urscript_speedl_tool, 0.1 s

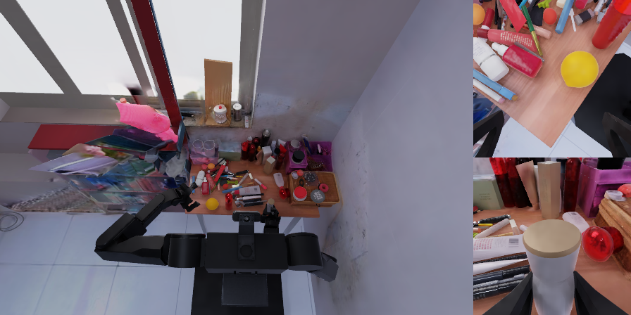R 215 1267 471, 8 26 96, 100 1 -9, 36. L -207 1217 500, 48 82 32, 56 0 -83, 98. Camera 1352, 2 85 53, 100 -2 0

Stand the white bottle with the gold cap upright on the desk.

speedl(in_tool([0.000, 0.000, 0.000, 0.00, 0.00, 0.00]), a=5) # right
rq_move(218) # right
speedl(in_tool([0.000, 0.000, 0.000, 0.00, 0.00, 0.00]), a=5) # left
rq_move(3) # left
